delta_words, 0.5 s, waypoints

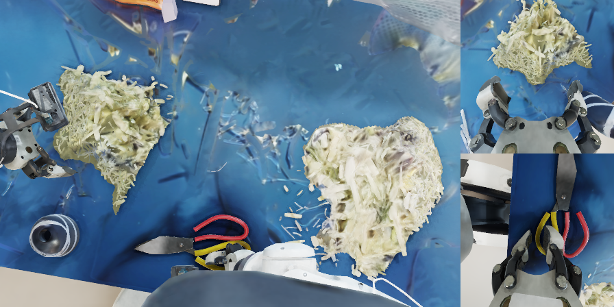R -21 1037 -29, -44 90 4, -4 -6 100, 24. L -299 976 197, 49 83 28, 45 4 -89, 120. Camera 1053, 0 99 17, 100 0 0

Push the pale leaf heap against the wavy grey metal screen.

R right 36 up 45 cw 8 tipleft 1 open 54 L right 0 open 1
